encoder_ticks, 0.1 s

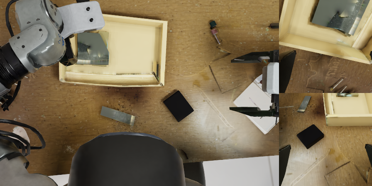R joints -11 -61 -7 2 32 -3 92, 203 -183 127, 2 86 -51, 100 -4 -3, 82. L joints -82 56 -65 -7 -9 75 -75, 285 142 85, -2 -11 -99, -95 -31 6, 82. Camera 126 11 844, 8 -2 -100, 2 -100 2
1926,1359,1973,2073,2412,2014,3093,82,1117,2682,1312,1967,1943,2904,1194,82

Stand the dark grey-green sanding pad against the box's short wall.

1918,1319,2052,2084,2464,1927,3094,82,1012,2530,1121,2000,2018,2923,1162,82
